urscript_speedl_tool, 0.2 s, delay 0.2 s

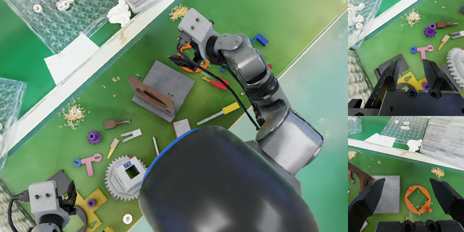R 15 614 300, -68 62 39, 50 1 87, 82. L -268 666 -42, -14 75 65, 99 7 13, 41. Camera 765, 0 98 19, 100 0 0

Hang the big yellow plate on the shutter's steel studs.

speedl(in_tool([0.000, 0.000, 0.000, 0.00, 0.00, 0.00]), a=5) # right
rq_move(0) # right
speedl(in_tool([-0.072, 0.016, -0.028, -0.33, -0.27, 0.54]), a=5) # left
rq_move(128) # left
